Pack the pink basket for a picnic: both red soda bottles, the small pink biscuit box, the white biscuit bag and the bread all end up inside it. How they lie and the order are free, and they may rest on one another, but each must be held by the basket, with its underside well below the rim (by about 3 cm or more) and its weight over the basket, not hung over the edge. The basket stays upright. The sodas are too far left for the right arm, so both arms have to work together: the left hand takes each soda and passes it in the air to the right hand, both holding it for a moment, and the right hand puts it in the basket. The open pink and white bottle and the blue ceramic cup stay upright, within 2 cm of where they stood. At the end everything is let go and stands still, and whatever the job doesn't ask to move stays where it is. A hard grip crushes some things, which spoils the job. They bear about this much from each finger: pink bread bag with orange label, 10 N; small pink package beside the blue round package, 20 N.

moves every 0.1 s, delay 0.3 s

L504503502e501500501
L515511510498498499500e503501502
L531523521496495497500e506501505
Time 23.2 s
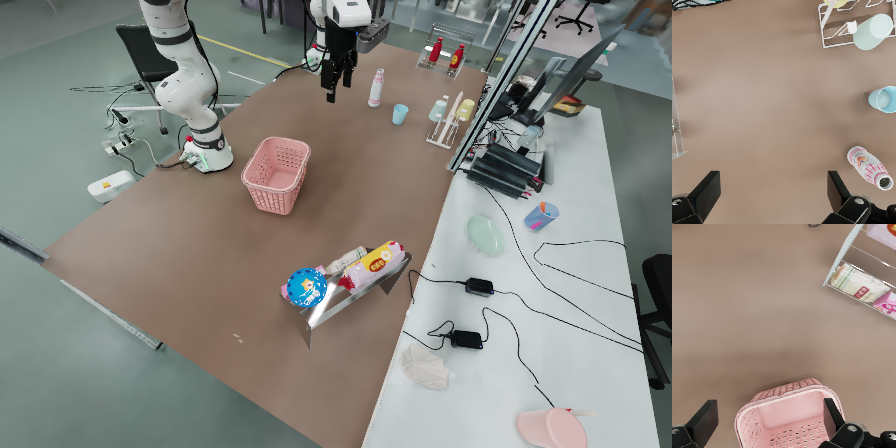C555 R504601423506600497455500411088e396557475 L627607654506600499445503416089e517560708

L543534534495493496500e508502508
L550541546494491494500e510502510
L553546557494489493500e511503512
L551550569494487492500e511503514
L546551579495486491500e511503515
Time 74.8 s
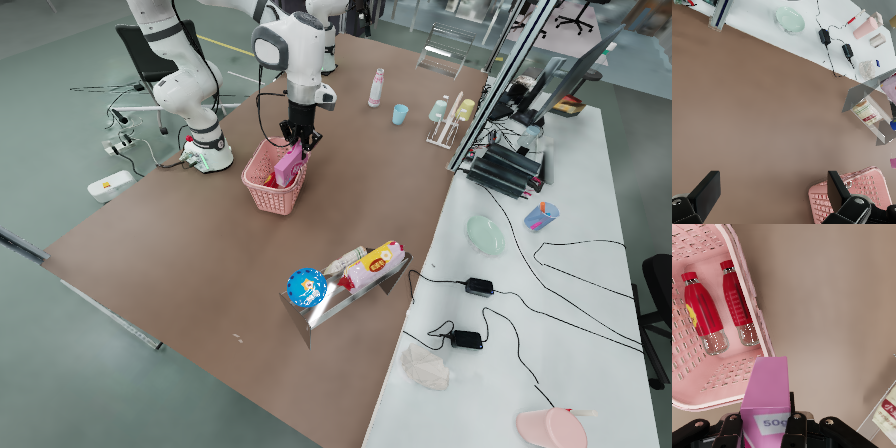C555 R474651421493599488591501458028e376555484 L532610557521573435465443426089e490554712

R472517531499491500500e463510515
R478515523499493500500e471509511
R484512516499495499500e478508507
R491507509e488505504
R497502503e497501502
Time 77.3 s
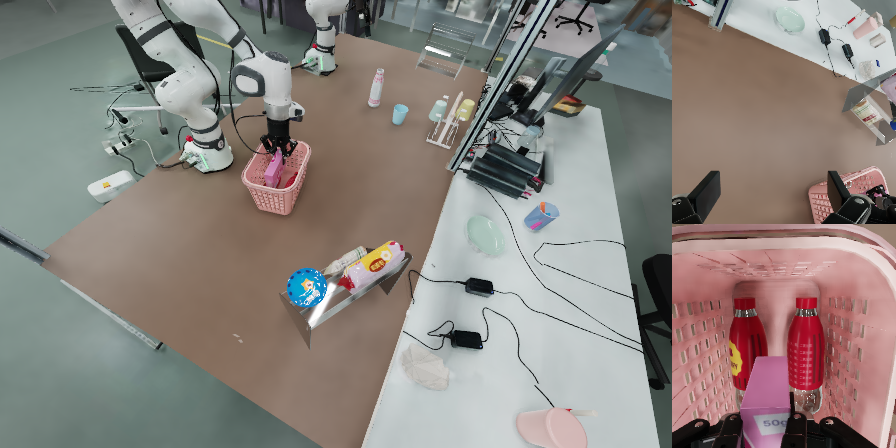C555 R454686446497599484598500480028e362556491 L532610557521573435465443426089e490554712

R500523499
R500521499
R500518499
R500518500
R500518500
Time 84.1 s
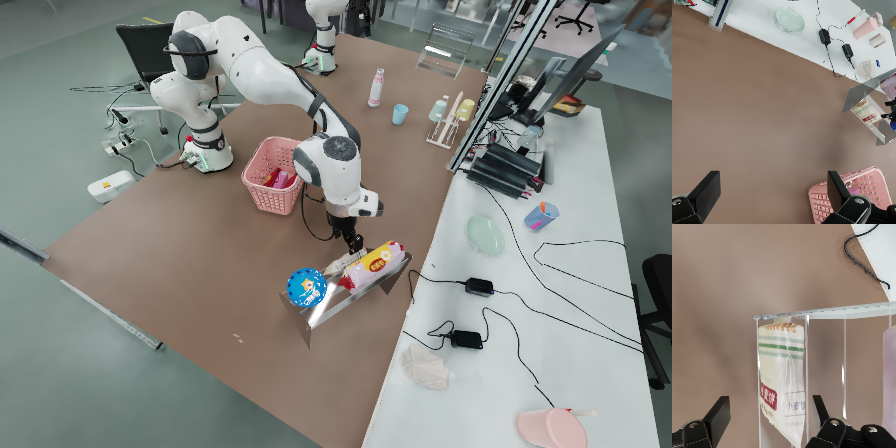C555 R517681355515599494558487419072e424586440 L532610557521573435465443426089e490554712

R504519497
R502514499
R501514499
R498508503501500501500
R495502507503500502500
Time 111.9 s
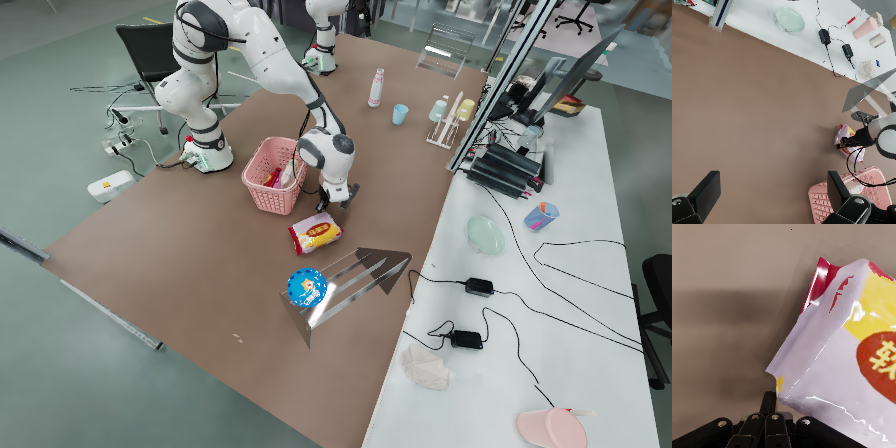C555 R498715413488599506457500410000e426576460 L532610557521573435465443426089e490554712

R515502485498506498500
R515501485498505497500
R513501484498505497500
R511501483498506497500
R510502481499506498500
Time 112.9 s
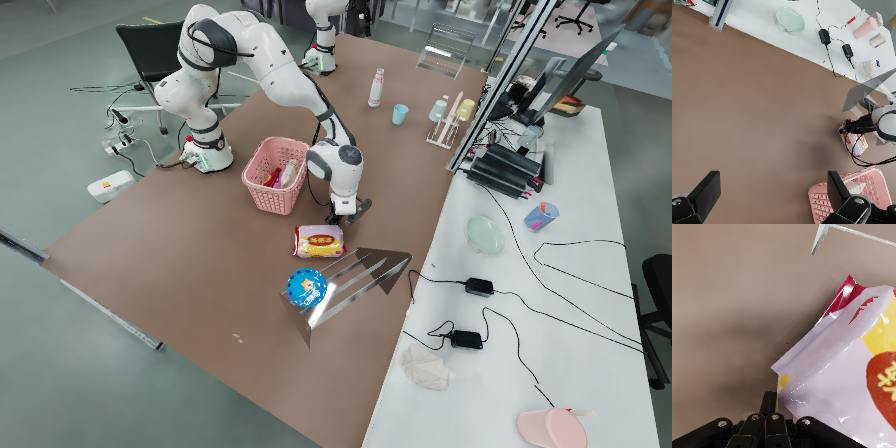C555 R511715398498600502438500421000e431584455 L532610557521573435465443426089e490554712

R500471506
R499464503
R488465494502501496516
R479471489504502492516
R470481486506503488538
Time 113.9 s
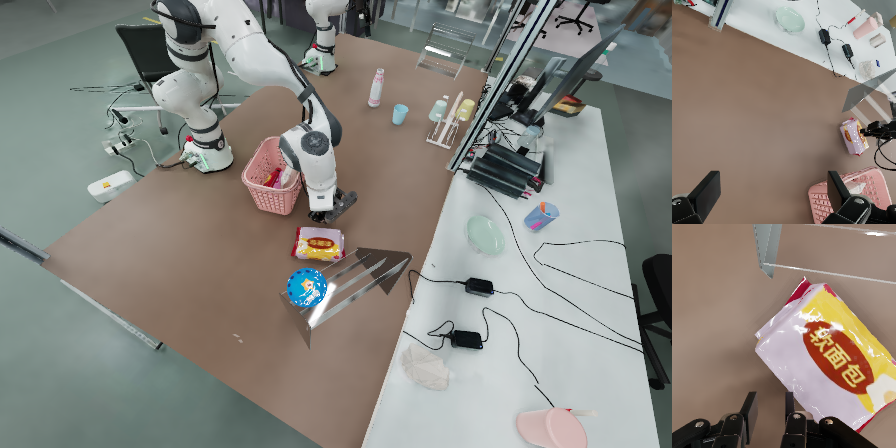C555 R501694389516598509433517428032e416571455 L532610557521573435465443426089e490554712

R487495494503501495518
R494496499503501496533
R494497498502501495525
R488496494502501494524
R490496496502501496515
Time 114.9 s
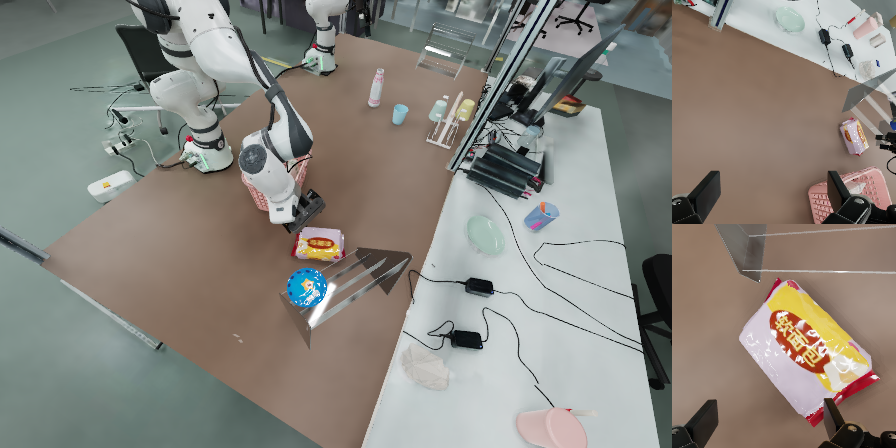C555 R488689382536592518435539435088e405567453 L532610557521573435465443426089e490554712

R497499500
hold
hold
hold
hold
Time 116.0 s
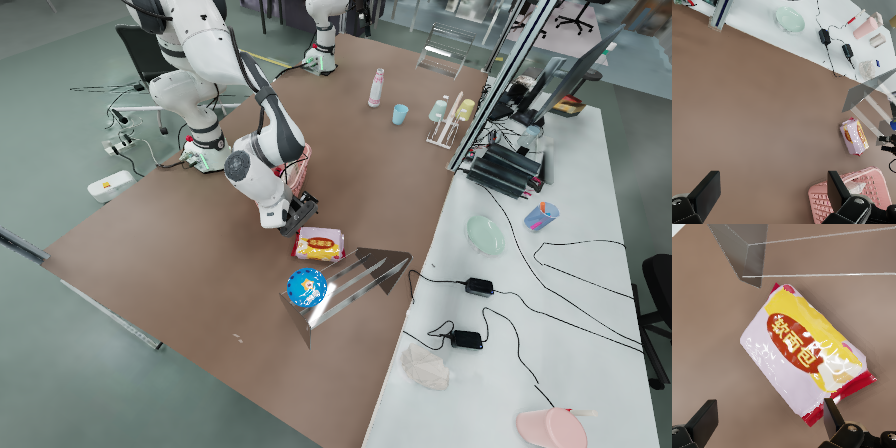C555 R487689378544587520436546439088e404567450 L532610557521573435465443426089e490554712

R509511478503503491500
R504517479504502492500
R510515480503502491500
R509522485502502492500
R501528492502501496500
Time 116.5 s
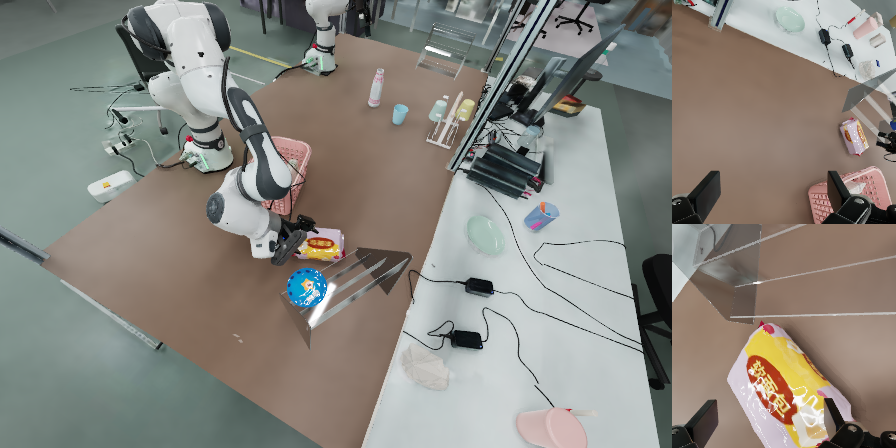C555 R489696365559577523441561447088e407577437 L532610557521573435465443426089e490554712

R503521502
R504518503
R501514510500499501500
R499508517501498501500
R500500522502498501500
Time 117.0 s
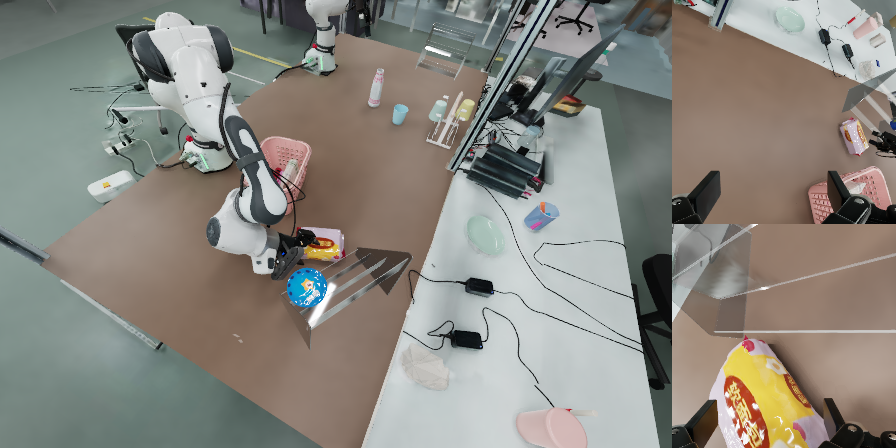C555 R492707362566571524445567450088e409584430 L532610557521573435465443426089e490554712

R499499522502498501500
R498500522502498501500
R498499522502497501500
R498499523502497502500
R499499523502497502500
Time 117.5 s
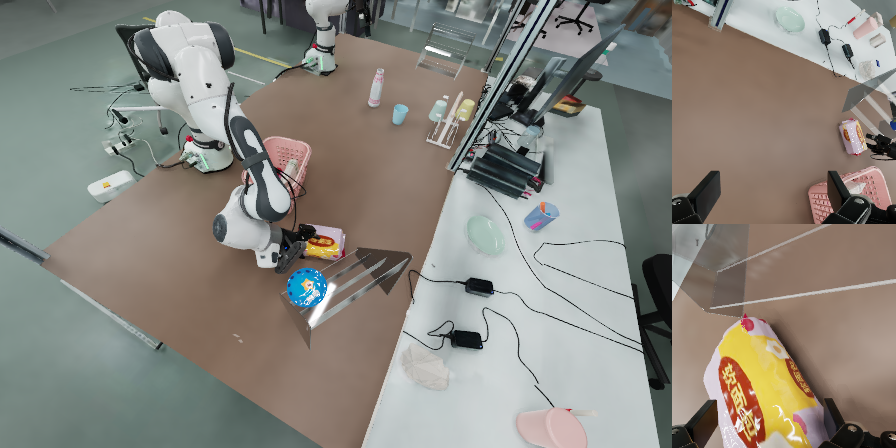C555 R491710371564572528446568451088e409583431 L532610557521573435465443426089e490554712

R499500523502498502500
R499500522502498501500
R498500522502498501500
R498499522502498501500
R499499523502497501500
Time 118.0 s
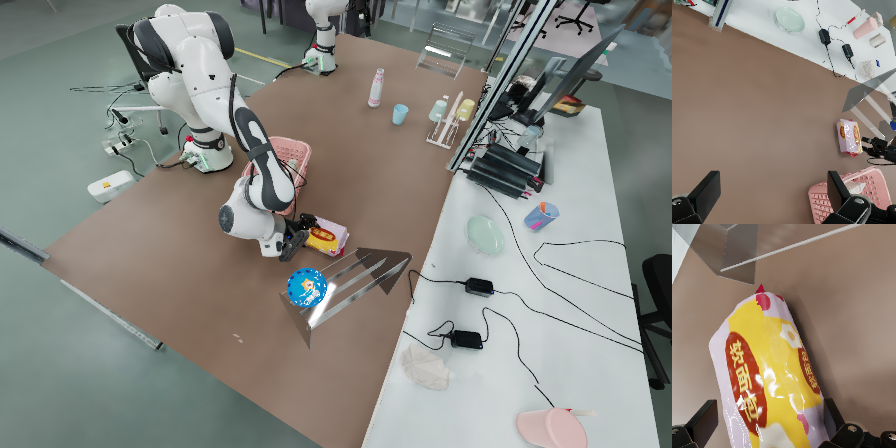C555 R491710382561572533446568451088e409579435 L532610557521573435465443426089e490554712

R499499522502497501500
R499500522502498502500
R498500522502498502500
R498499523502498502500
R498500522502498501500
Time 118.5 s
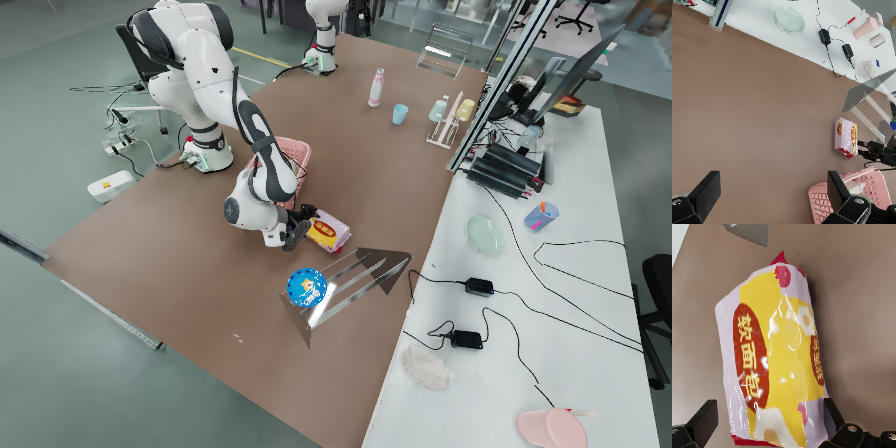C555 R490710394558572538447569451088e409576439 L532610557521573435465443426089e490554712

R501499504502497501500
R503499488502497501500
R504499480503498501500
R501501489
R502500493501498501500
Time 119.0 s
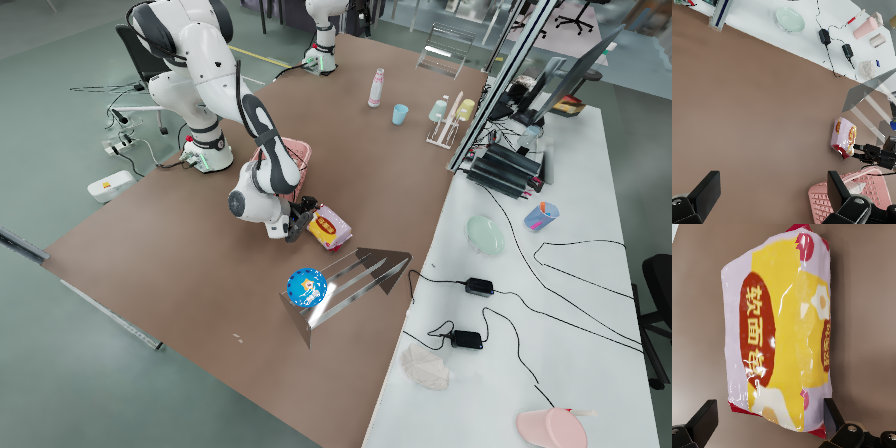C555 R490709401555572542447570451088e409575441 L532610557521573435465443426089e490554712

R502499494
R502500491502498501500
R501501492
R501500492
R502499493501499501500
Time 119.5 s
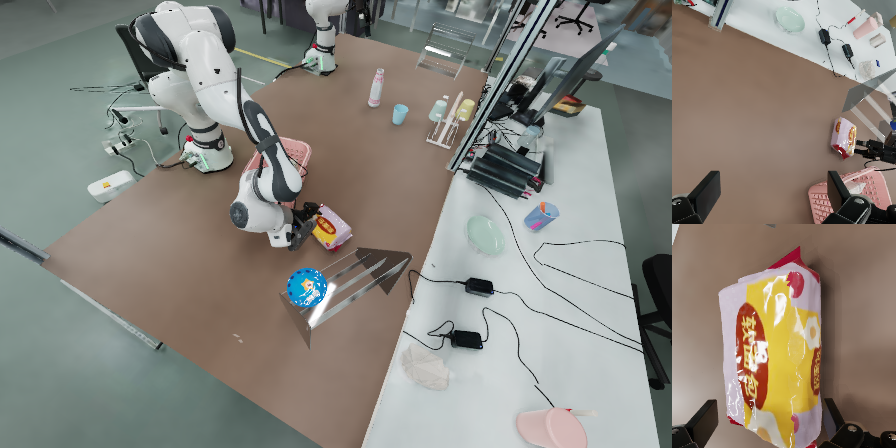C555 R491709395553571545448570451088e410578437 L532610557521573435465443426089e490554712

R501500494
R501501495
hold
hold
hold
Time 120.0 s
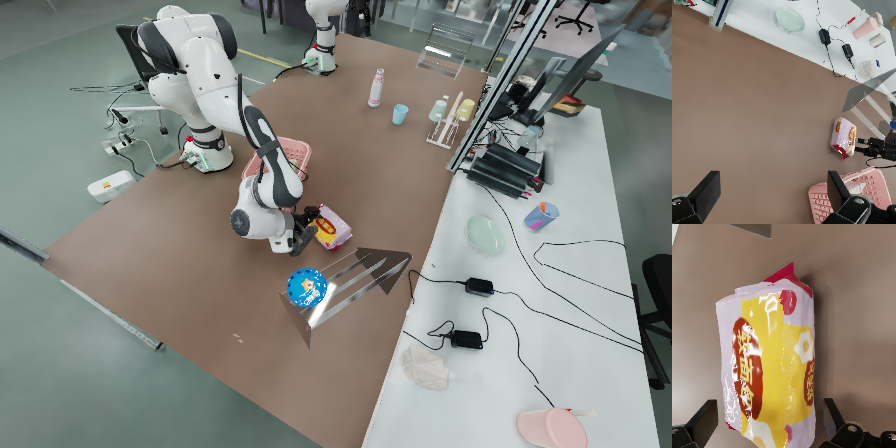C555 R492709392552571547448571452088e411581435 L532610557521573435465443426089e490554712

hold
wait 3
R503503498
R507507497501499500500
R511510496
R511510496
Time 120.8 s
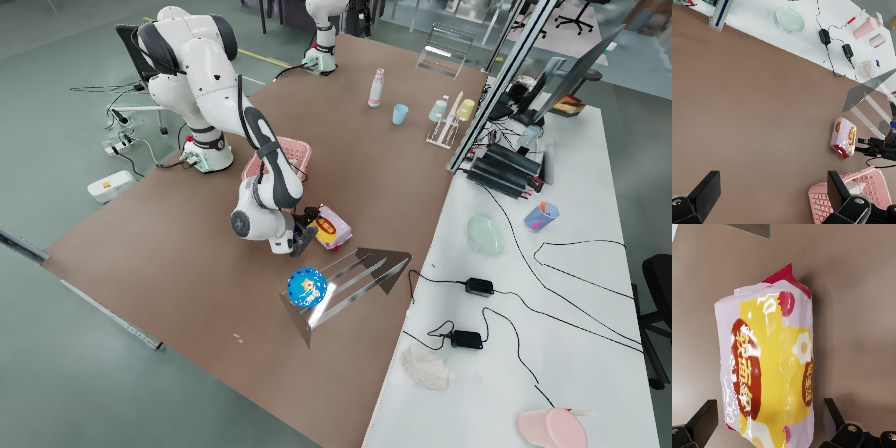C555 R492709392552571548448571452088e411582434 L532610557521573435465443426089e490554712

R510508496499499500500
R510507496
R510506499
R509504502
R508501505
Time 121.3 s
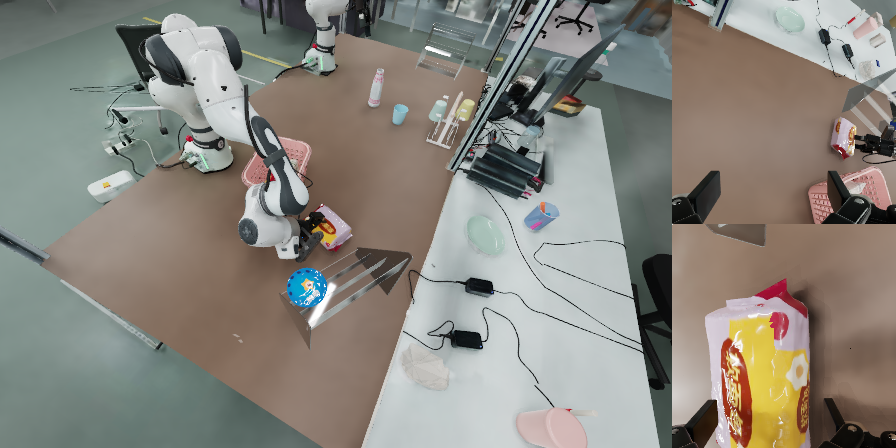C555 R497713390551571549449571452088e414586432 L532610557521573435465443426089e490554712

R508500505
R507500506
R507500506
R505496504
R504493503
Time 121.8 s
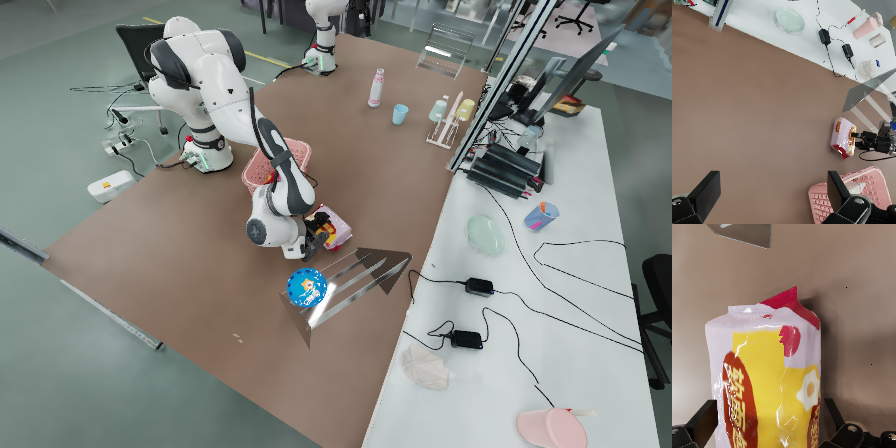C555 R501715392551571549449571451088e416587432 L532610557521573435465443426089e490554712

R503491503
R503491504
R503491504
R503489504
R504488505
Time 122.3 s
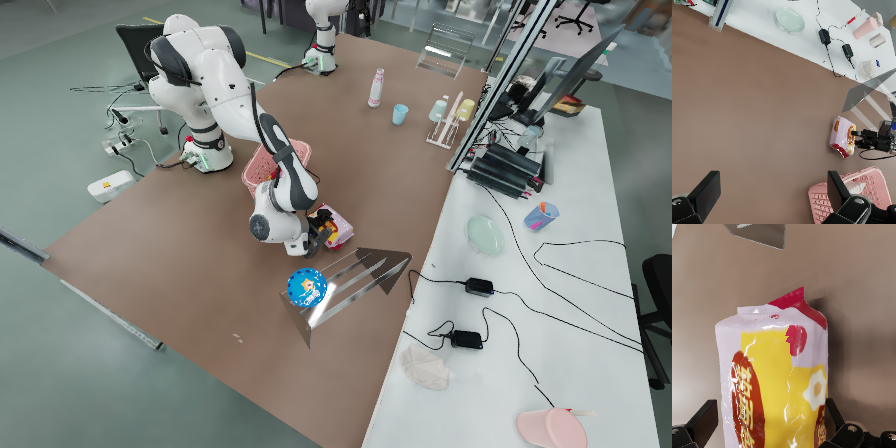C555 R503712393551571549449571451088e416586433 L532610557521573435465443426089e490554712

R505488506
R505489506
R505489506
R505488506
R505488507
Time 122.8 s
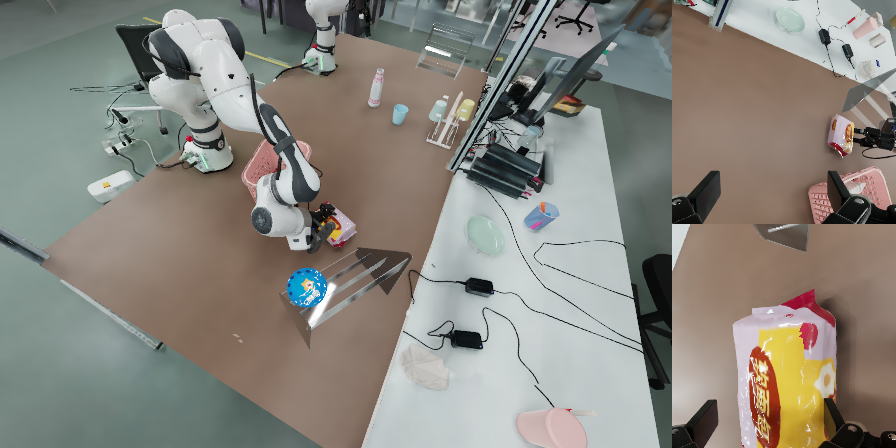C555 R505706395551571549449571451088e415583436 L532610557521573435465443426089e490554712

R506489508
R506490508
R507490507
R507490507
R504494504
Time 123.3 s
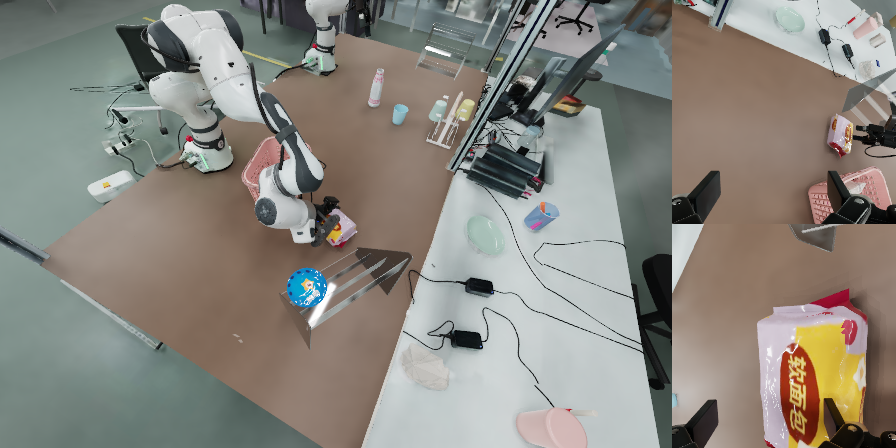C555 R508700398551571549449571451088e415580439 L532610557521573435465443426089e490554712

R500499502
hold
hold
hold
hold
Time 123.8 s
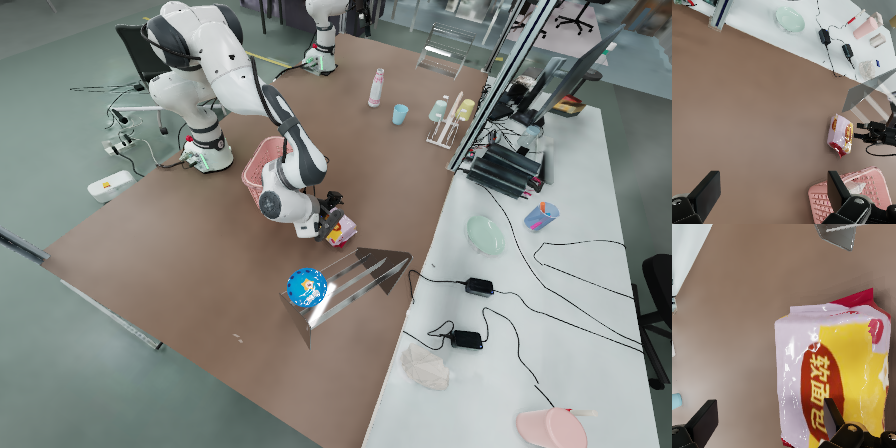C555 R510697400551571549449571451088e414579440 L532610557521573435465443426089e490554712

R491503492502499498500
R482505483504498496500
R478510478506498494500
R483512480506498493500
R492517490506499494500
R497519494506499495500
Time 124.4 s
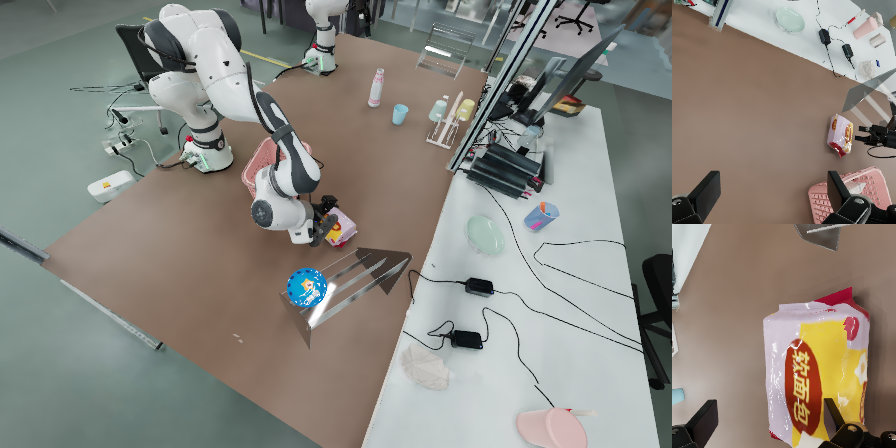C555 R505699396553567552452574453088e413581437 L532610557521573435465443426089e490554712

R499512497503500496500
R501509498502500497500
R502508500
R502510500502500498500
R502509500
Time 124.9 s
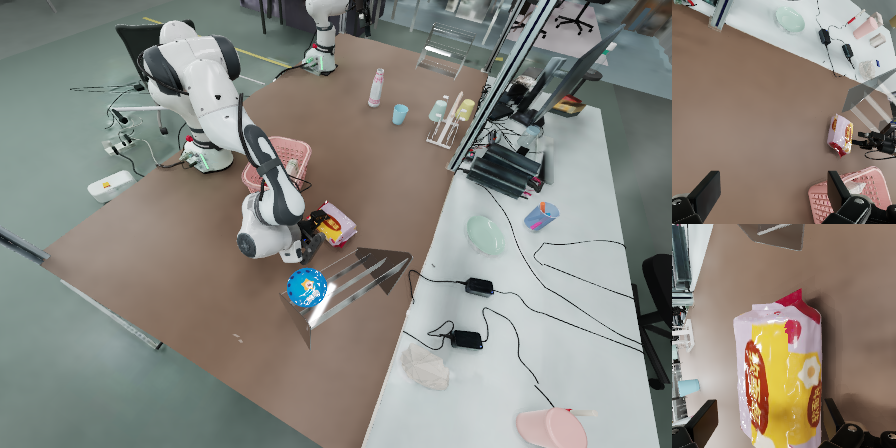C555 R500707391557558558459582459088e413590427 L532610557521573435465443426089e490554712

R503506500
R503505502
R503504501
R502504500
R502504499
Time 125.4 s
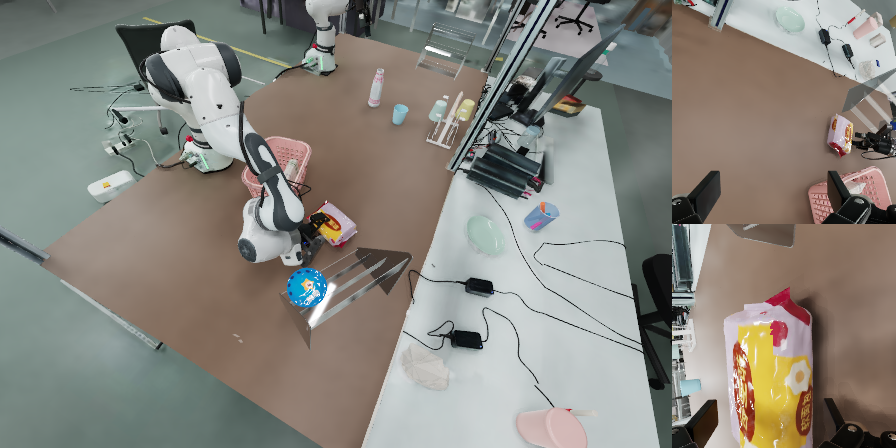C555 R501711392558556559461583460088e413593425 L532610557521573435465443426089e490554712

R502505500
R502505500
R502503499
R502503499
R502502499
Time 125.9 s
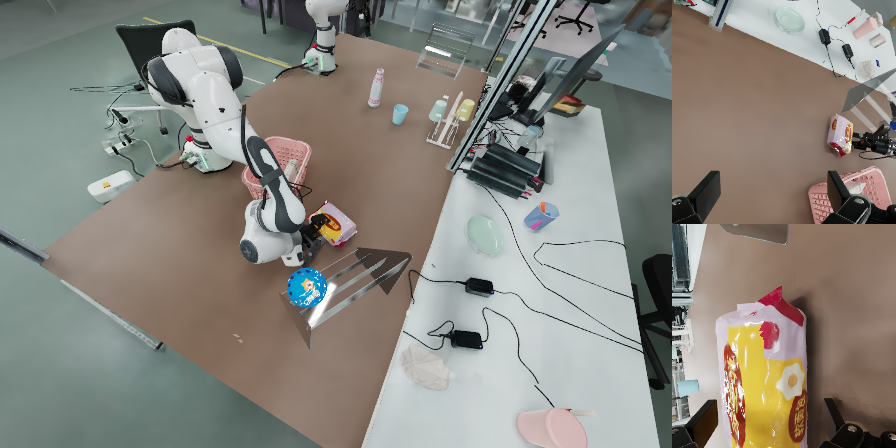C555 R501714393558556559461583460088e414594425 L532610557521573435465443426089e490554712

R501502500
R501502500
R501502500
R501502500
R501502500
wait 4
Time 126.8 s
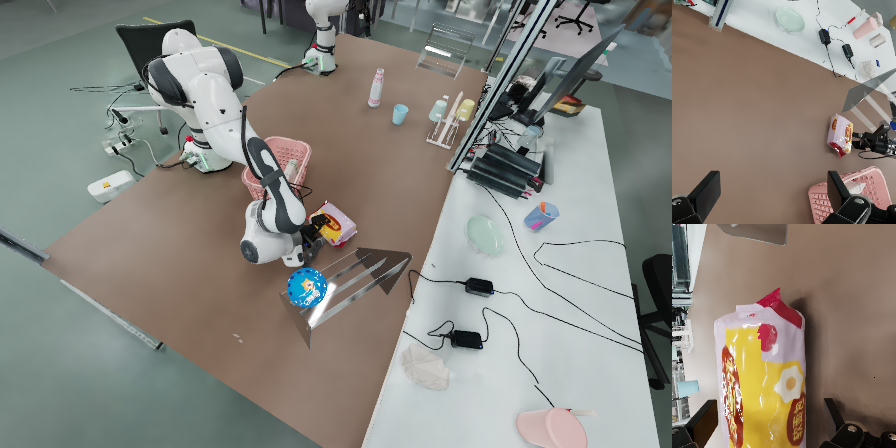C555 R502714393558556559461583461088e414595425 L532610557521573435465443426089e490554712

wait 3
R503501502
R505500504500499500500
R507500506
R506500506
R505500505
R505500506
R506500507
R506500507
R503497505
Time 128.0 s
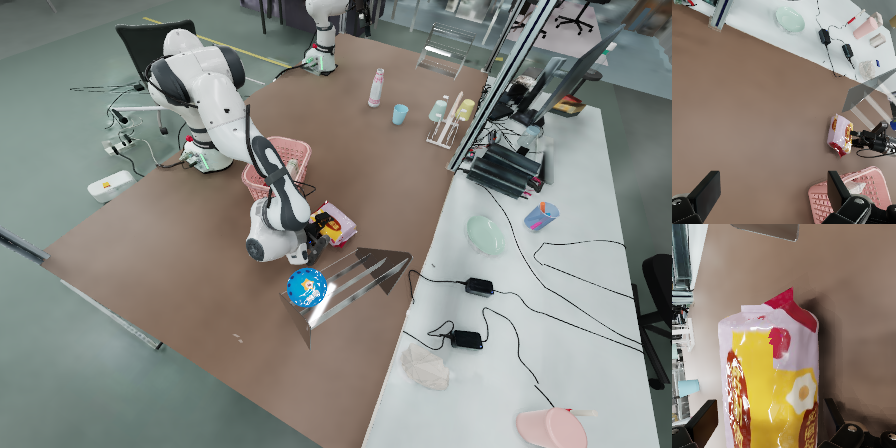C555 R505714395558555560462583460088e415595425 L532610557521573435465443426089e490554712

R501493503
R501490502
R503487502499500501500
R503487504498500502500
R503487505497500503500
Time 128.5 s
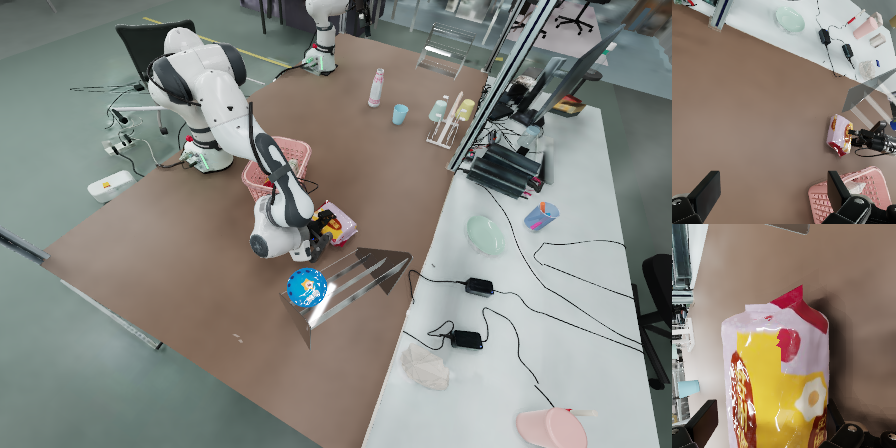C555 R507713398558556560461583460088e416593427 L532610557521573435465443426089e490554712

R504487506496500505500
R504488506495500506500
R505488508494500506500
R505489508494500506500
R504489507494500507500
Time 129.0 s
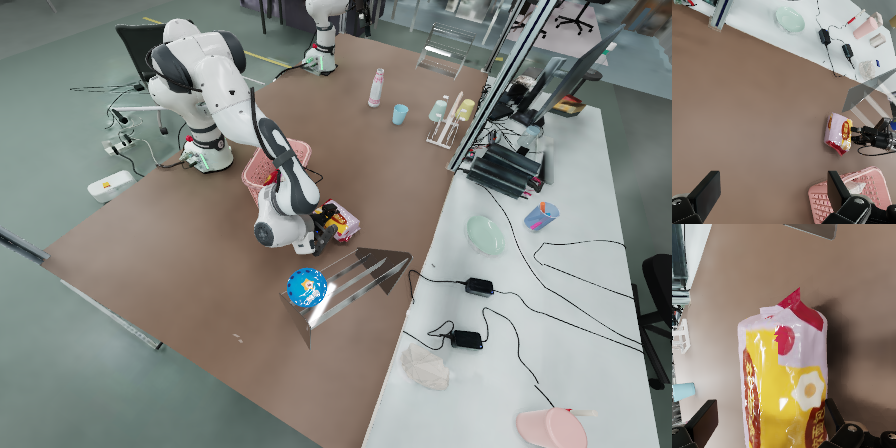C555 R509708399555561557457579456088e416588432 L532610557521573435465443426089e490554712

R505489507494500507500
R502493504496500504500
R499497501
R496500498
R498498499
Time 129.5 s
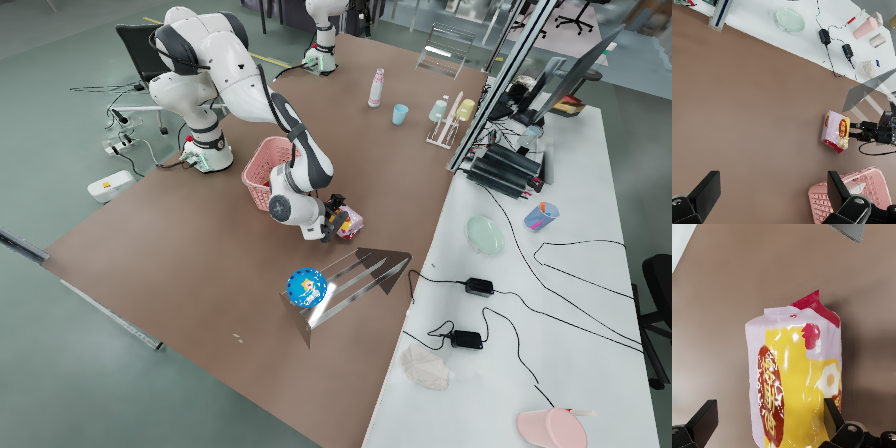C555 R513703403548573549450569447088e418582439 L532610557521573435465443426089e490554712

R500497501
R500497501
R499497500
R499497500
R499497500
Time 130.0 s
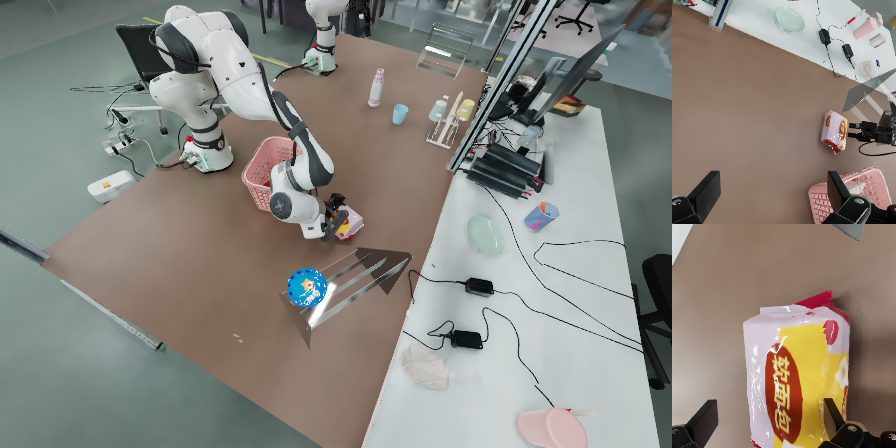C555 R513703403547573549450568447088e418581440 L532610557521573435465443426089e490554712

R499498501
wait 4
R496497495496493499500
R490495490492486498500
R487494487491484498500
R487495488491484497500
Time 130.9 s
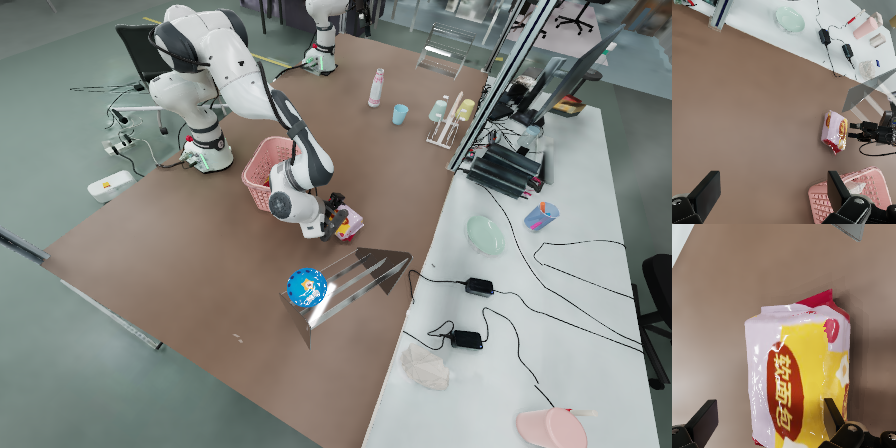C555 R512703403547573549451568445088e417581440 L532610557521573435465443426089e490554712

R489498489491484497500
R490499490491484497500
R491501491491484497500
R491504492491484497500
R493505493490484497500
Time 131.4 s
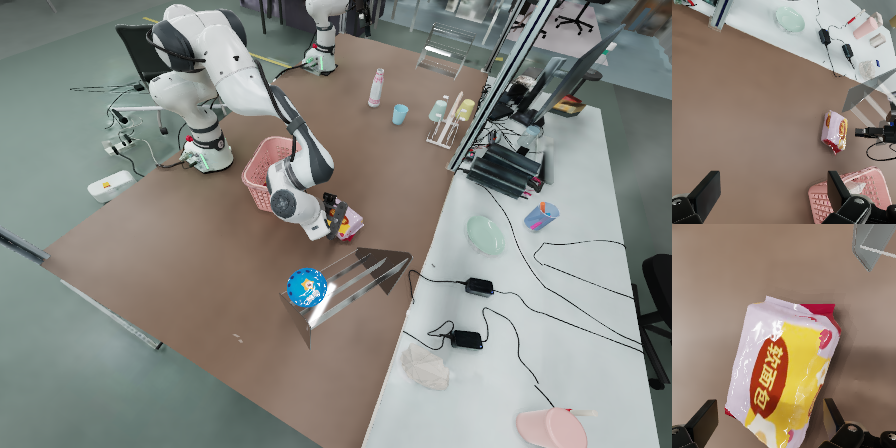C555 R506700397537579548474559424088e417580440 L532610557521573435465443426089e490554712

R495507493490484497500
R496508495490484497500
R496509495490484497500
R496510495490484497500
R496510496490484498500
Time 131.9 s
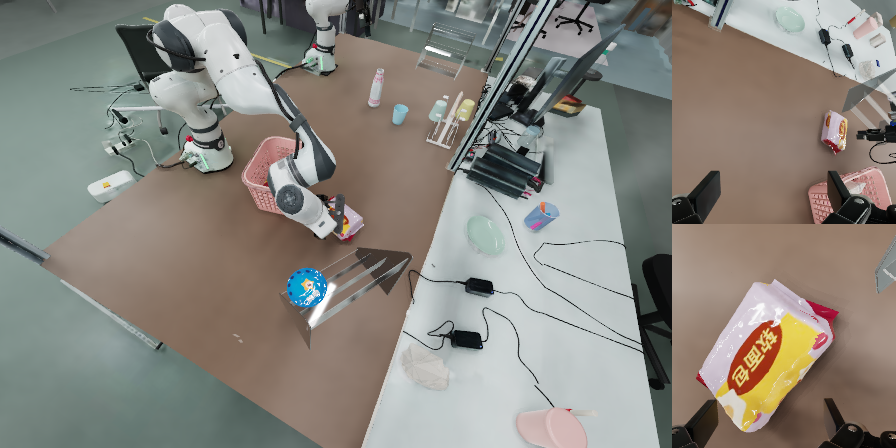C555 R503702394529585544503545411088e417580440 L532610557521573435465443426089e490554712

R497511496490484497500
R497511496490484497500
R496513497490484497500
R497513498490484497500
R500515499490484497500
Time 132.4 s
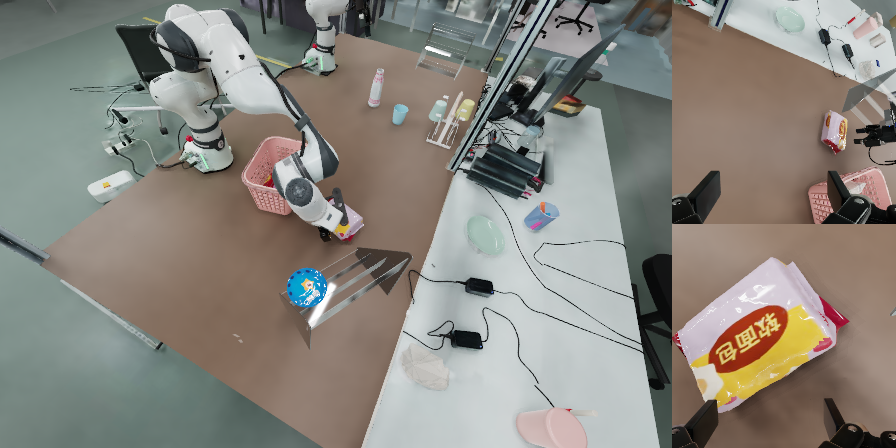C555 R501707392522591536533528410088e418581441 L532610557521573435465443426089e490554712

R500517500490484497500
R503521501490484497500
R504524503491484497500
R507519505493488497500
R510513507495492498500
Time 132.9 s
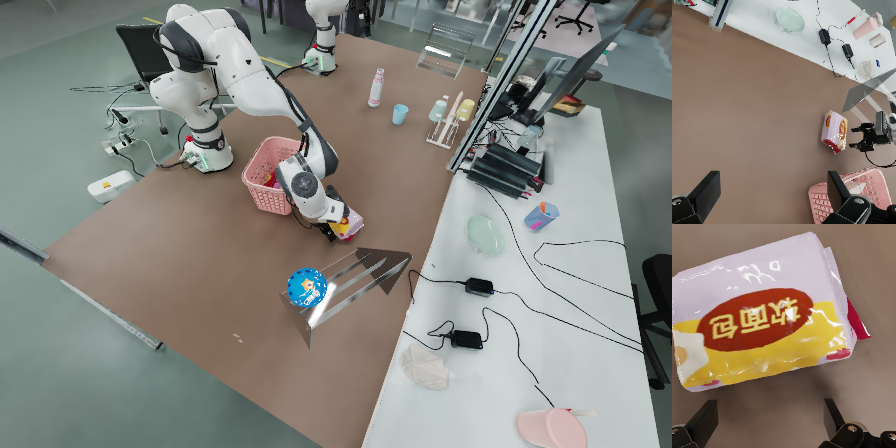C555 R500715391518595525560510421088e420581442 L532610557521573435465443426089e490554712

R513505510497494499500
R516502512499494500500
R519501512500493500500
R519501512500492500500
R521501514500490500500
